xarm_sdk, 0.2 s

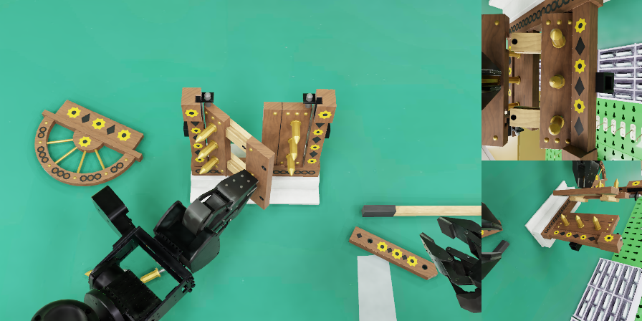R 416 -188 175, 72 44 -54, 61 -78 17, 25. L 505 53 142, 74 -67 0, 0 0 100, 10. Camera 140 55 832, 50 0 -86, 1 -100 0
right.set_servo_cartesian([415.6, -188.0, 174.9, 162.2, -55.8, 52.9])
right.set_gripper_position(203)
left.set_servo_cartesian([504.8, 53.5, 141.9, 90.2, 0.2, 47.6])
left.set_gripper_position(82)

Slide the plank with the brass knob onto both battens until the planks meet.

right.set_servo_cartesian([419.3, -195.4, 179.7, 160.3, -54.3, 56.0])
right.set_gripper_position(207)
left.set_servo_cartesian([507.0, 53.5, 141.2, 90.3, 0.1, 47.5])
left.set_gripper_position(0)
